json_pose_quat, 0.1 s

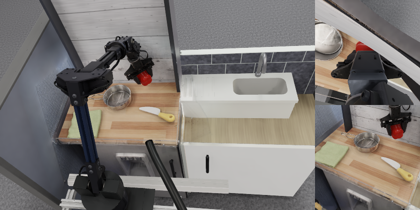R 395 -33 76, 8 -12 -99, 57 -81 14, 40. Camera -195 -254 715, 58 20 -79, 13 -98 -15
{"arm": {"position": [0.395, -0.033, 0.076], "rotation": [0.068, 0.951, 0.301, 0.023], "gripper": 0.040}}

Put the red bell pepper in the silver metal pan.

{"arm": {"position": [0.394, -0.030, 0.078], "rotation": [0.065, 0.949, 0.306, 0.028], "gripper": 0.000}}
